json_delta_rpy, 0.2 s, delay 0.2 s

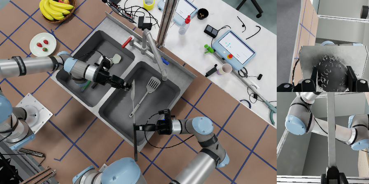R 440 -252 291, -63 76 19, -15 12 -98, 20. L 572 -92 288, 34 -93 -16, 15 -12 98, 40. Camera 492 -229 976, 13 12 -98, 64 -77 -1

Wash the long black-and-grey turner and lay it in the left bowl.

{"right": {"grip": 0.00}, "left": {"position": {"x": -9.5, "y": -6.9, "z": 0.5}, "rotation": {"roll": 0.0, "pitch": 0.0, "yaw": -0.3}, "grip": 0.00}}
